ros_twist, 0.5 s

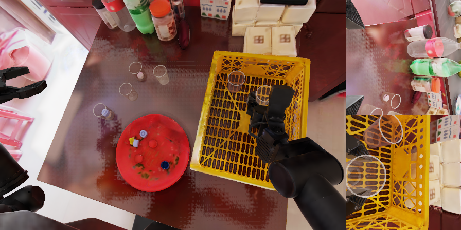R 487 -317 80, 79 1 -61, 1 -100 0, 49. L 374 454 247, 75 -28 -60, -36 -93 -1, 103. Camera 189 -183 722, 25 25 -94, 23 -95 -19

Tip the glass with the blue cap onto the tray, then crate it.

right_twist: {linear: {x: -0.002, y: 0.000, z: -0.040}, angular: {x: 0.00, y: 0.01, z: 0.00}}
right_gripper: {position: 0.024}
left_twist: {linear: {x: 0.000, y: 0.000, z: 0.000}, angular: {x: 0.00, y: 0.00, z: 0.00}}
left_gripper: {position: 0.103}
